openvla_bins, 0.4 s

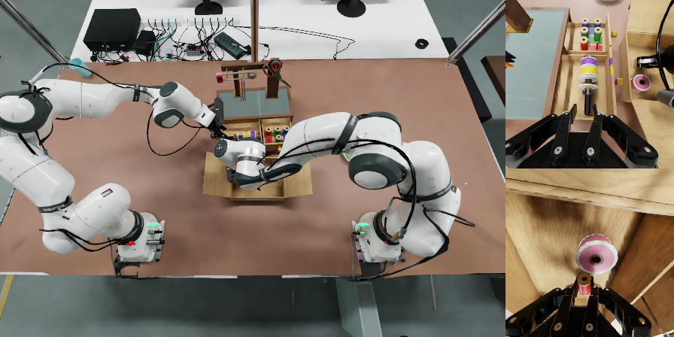R 39 27 1070, 43 27 86, -14 -92 36, 27. L -139 -175 1066, 46 29 84, 7 93 -37, 38. Camera 1027, -1 -37 -93

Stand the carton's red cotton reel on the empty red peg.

128 124 117 129 128 128 0 128 128 128 128 128 128 110
